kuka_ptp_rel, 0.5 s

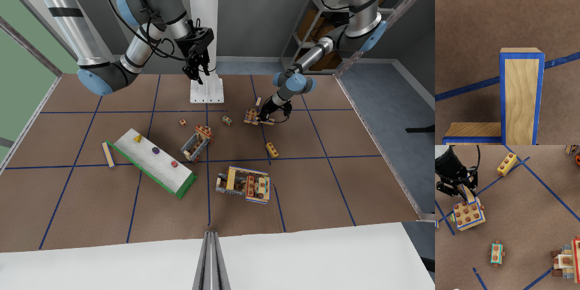R joints 31 -39 126 -114 114 21, 336 -10 395, 7 35 -93, 81 -57 -15, 54. L joints -37 -90 -111 -122 -123 -142, 346 345 97, -4 -24 -97, 95 -30 3, 31. Camera 857 1 809, -41 7 -91, 6 100 5

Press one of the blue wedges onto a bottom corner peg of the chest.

L: PTP_REL {A1 0.16, A2 -0.31, A3 0.99, A4 -0.70, A5 -0.13, A6 -0.64}
L: GRIP(0.3)
